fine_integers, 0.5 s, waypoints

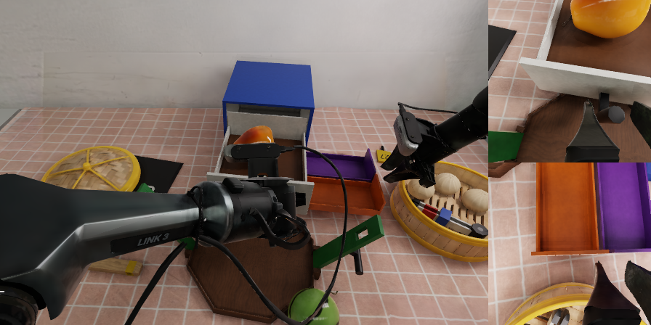R 462 -287 79, 21 44 -87, 98 -17 15, 27. L 373 1 97, 68 1 -73, 3 -100 1, 45. Camera 15 33 510, 74 -1 -67, -1 -100 1
46241,-28708,7938,-21482,-18819,-6822,2697,37277,95,9672,-29185,-499,-11534,4497

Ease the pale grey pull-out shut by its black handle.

46107,-28422,6009,-21522,-18790,-6846,2708,37249,82,8666,-29183,-463,-11313,1605
